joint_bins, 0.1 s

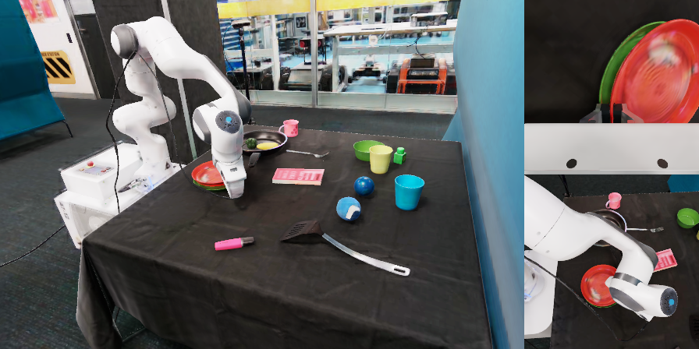R joints -20 14 -2 -120 11 107 -31, 451 -149 49, -36 31 -88, -67 57 48, 3. Camera 1009 -917 558, -42 78 -47, 90 44 -9

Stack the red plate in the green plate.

128 129 128 128 128 129 128 0
